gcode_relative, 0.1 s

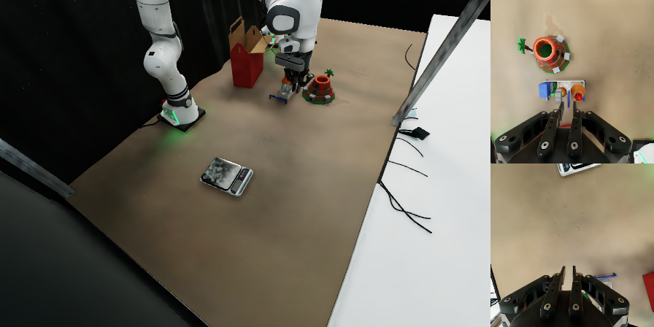R 526 -292 220, 0 0 -100, -99 15 0, 20. L 390 -67 235, 0 0 -100, 2 -100 0, 24. Camera 811 -1087 771, -37 48 -80, 84 54 -6

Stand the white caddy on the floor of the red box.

T1 G91 G1 X0.0 Y0.0 Z0.0 A0.0 B0.0 C0.0 S19.8
T2 G91 G1 X0.4 Y0.8 Z-4.7 A0.0 B0.0 C0.0 S24.0
